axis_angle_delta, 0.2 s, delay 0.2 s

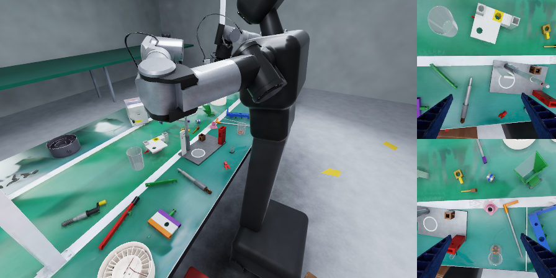R 351 -221 281, 24 14 -96, -3 -99 -15, 103. L 347 226 276, 23 -12 -97, 2 -99 13, 103. Camera -163 769 644, 41 -72 -56, -87 -50 0

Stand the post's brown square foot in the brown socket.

right position: 0.0 0.0 0.0; rotation: -0.11 -0.07 0.99 0.1
left position: -4.2 1.1 -5.0; rotation: 0.65 0.69 -0.32 9.6; gripper: 8.5
